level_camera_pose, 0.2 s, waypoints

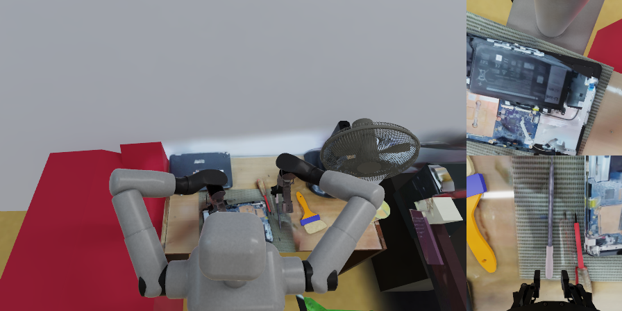R 211 1207 554, -1 100 0, -100 -1 -4, 28. L -75 1178 461, 0 100 0, -92 0 -38, 22. Camera 1293, -1 84 54, 100 1 0
R553802389499600500400499496028 L481795365500600500408500462022

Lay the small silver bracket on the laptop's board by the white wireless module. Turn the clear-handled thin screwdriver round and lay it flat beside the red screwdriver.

R552800389499600500400499496029 L481795365500600500408500462021
